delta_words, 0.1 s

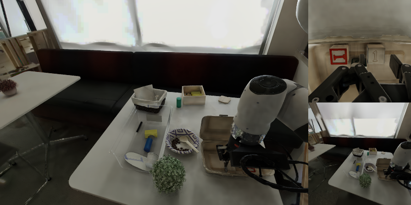R 244 530 357, 1 100 10, -99 0 14, 45. Camera 589, -4 56 83, 100 8 0

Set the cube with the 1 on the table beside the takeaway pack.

R left 1 down 29 away 5 tipaway 1 open 1
